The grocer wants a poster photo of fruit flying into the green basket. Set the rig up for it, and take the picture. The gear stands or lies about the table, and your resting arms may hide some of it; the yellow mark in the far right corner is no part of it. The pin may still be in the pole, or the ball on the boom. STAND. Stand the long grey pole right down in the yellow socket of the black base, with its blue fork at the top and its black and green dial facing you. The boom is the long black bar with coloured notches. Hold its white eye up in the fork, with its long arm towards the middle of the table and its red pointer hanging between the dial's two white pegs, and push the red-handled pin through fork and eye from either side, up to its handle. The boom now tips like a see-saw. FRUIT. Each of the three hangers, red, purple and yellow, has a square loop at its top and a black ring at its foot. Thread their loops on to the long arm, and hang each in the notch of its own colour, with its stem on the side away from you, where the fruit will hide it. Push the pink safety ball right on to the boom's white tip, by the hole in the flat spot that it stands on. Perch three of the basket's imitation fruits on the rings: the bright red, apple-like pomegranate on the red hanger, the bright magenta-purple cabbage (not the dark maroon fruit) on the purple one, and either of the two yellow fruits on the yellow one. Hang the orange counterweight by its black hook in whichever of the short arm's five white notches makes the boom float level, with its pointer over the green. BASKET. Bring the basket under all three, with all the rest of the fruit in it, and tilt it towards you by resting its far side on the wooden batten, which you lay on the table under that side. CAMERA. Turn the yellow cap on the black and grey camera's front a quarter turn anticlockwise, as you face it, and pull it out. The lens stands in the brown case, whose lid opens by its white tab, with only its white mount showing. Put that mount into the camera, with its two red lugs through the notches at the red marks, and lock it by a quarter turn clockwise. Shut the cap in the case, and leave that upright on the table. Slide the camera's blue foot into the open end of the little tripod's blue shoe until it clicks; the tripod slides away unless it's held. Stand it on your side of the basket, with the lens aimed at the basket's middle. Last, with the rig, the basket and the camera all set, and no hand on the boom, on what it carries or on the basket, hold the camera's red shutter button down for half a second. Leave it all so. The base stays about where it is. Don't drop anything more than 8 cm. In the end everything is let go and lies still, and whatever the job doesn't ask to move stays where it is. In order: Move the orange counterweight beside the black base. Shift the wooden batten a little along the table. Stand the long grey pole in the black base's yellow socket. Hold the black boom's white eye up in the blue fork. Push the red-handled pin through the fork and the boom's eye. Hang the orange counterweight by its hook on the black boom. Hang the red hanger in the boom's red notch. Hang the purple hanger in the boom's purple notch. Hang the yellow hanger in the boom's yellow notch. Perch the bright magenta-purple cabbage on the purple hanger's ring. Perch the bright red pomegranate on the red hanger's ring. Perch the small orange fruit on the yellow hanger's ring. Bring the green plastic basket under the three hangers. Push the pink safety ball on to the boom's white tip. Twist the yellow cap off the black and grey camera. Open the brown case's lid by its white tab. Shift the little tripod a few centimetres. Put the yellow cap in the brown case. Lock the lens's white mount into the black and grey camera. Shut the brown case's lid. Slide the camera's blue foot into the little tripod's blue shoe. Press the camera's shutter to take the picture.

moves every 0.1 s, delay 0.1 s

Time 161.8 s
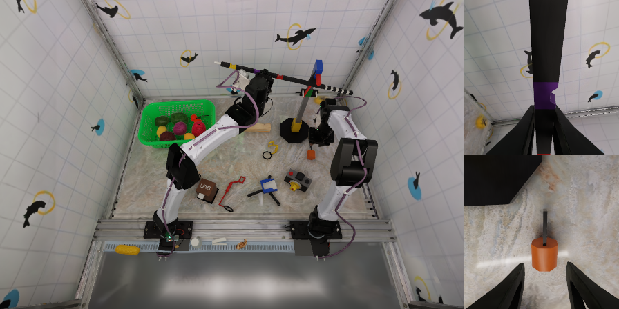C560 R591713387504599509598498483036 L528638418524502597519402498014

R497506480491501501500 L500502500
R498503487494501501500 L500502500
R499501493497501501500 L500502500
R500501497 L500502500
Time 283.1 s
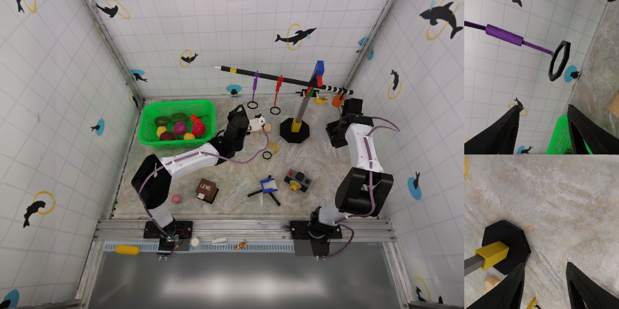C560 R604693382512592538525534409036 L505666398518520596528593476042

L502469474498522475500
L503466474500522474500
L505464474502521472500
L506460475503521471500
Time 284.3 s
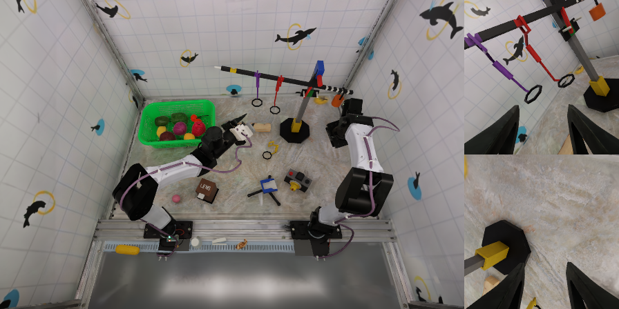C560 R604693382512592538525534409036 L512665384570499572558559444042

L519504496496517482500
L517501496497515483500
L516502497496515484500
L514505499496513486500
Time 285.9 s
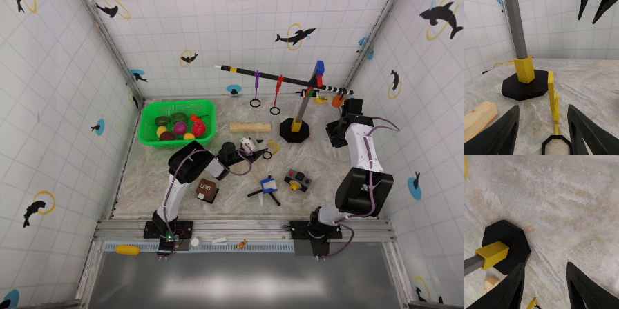C560 R604693382512592538525534409036 L530711384591502541540511409042

L506504502498507493500
L504501502499506495500
L504499502499505495500
L504495503500505495500
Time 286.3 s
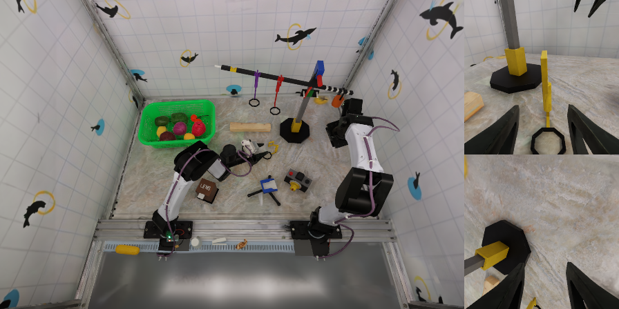C560 R604693382512592538525534409036 L532717383593503537537505407042

L504496504501504495500
L503498504501504495500
L502498504501504496500
L502493504501504496500
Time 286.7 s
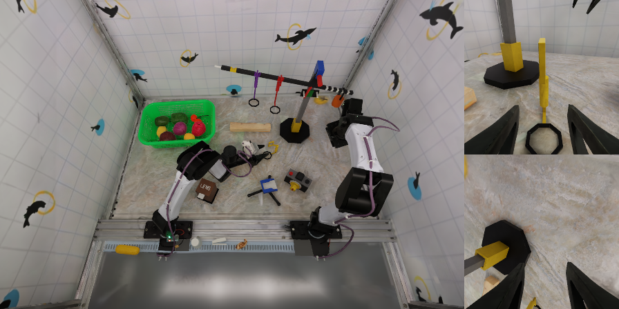C560 R604693382512592538525534409036 L532721383594503535535501406042

L502492504502503496500
L503492505502503496500
L503496504501503496500
L502495504501503496500
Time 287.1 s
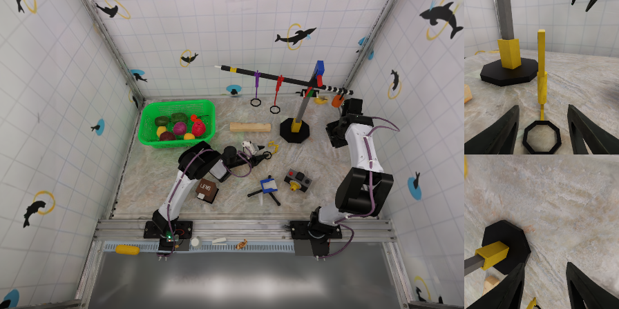C560 R604693382512592538525534409036 L533722383594502533533500406042

L501492504502503496500
L501488505503503496500
L501487505504502496500
L501487505504502497500
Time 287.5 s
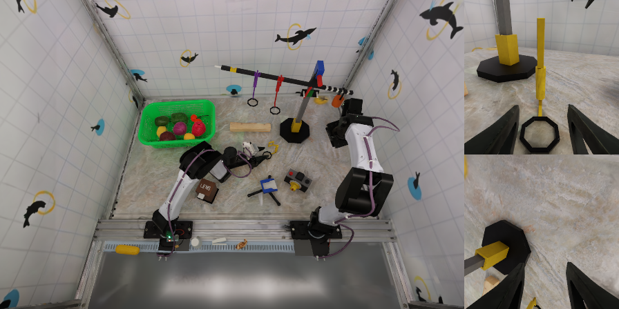C560 R604693382512592538525534409036 L533724382595503532532498405042

L501488505503502497500
L501490505503501497500
L500493503
L500498500
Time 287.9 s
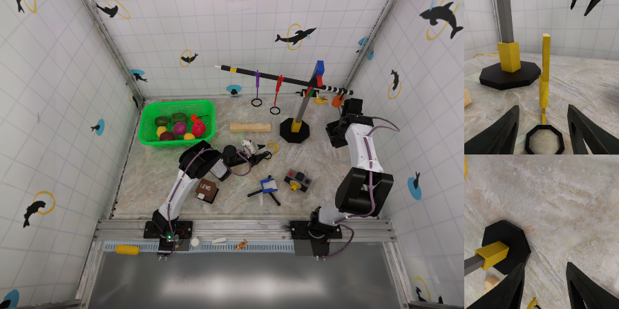C560 R604693382512592538525534409036 L533720384595499532532500405042

hold
L500502500
hold
hold
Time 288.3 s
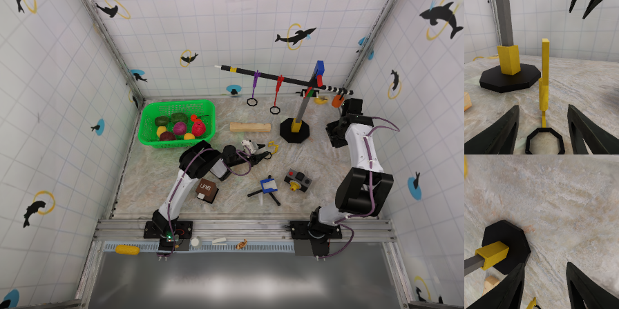C560 R604693382512592538525534409036 L533720384595498531531500405042

hold
hold
hold
hold
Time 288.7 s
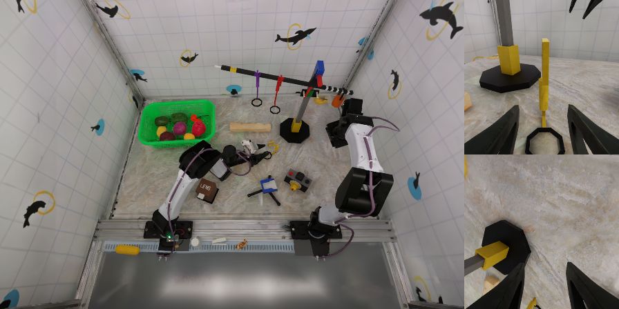C560 R604693382512592538525534409036 L533720384595498531531500405042

hold
hold
hold
hold
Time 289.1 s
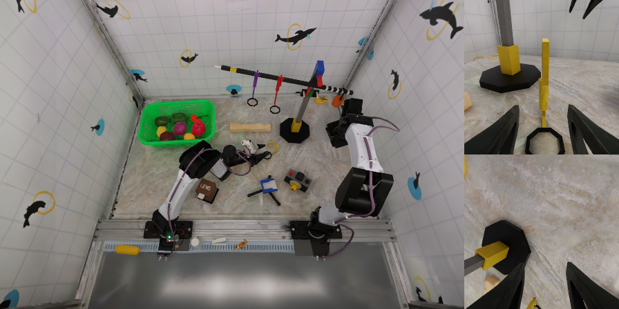C560 R604693382512592538525534409036 L533720384595498531531500405042

hold
hold
hold
hold
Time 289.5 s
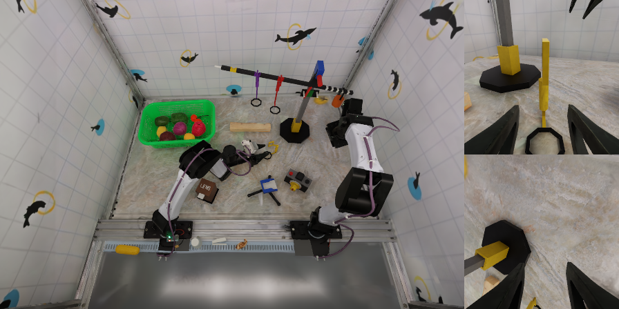C560 R604693382512592538525534409036 L533720384595498531531500405042

hold
hold
hold
hold
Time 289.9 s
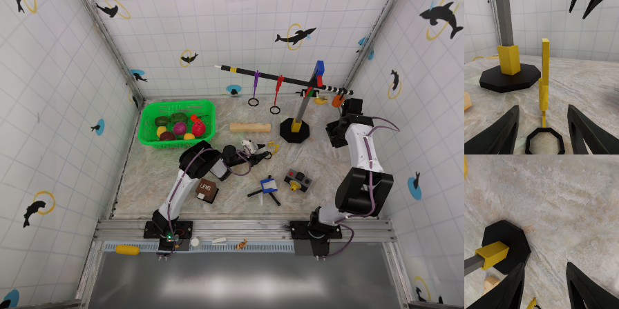C560 R604693382512592538525534409036 L533720384595498531531500405042

hold
hold
hold
hold
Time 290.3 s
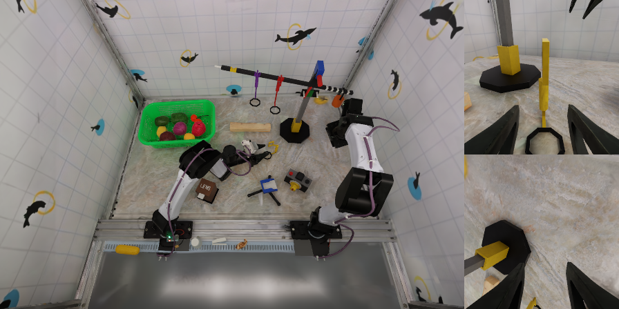C560 R604693382512592538525534409036 L533720384595498531531500405042

hold
hold
hold
hold
